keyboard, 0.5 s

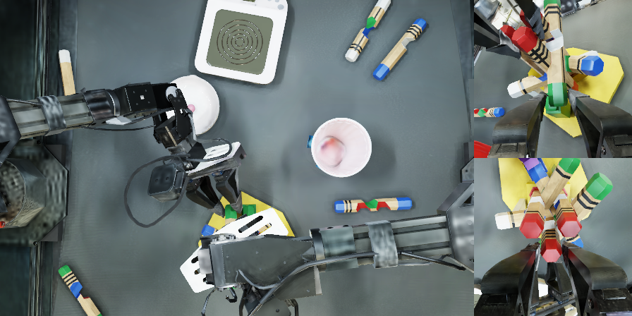R -42 714 -76, 0 100 0, -85 0 -53, 22. L -56 769 -34, 42 41 -81, -86 48 -20, 21. Camera 863, -5 100 7, 100 6 0

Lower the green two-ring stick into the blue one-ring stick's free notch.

R> x22 L> f2 w1 x21
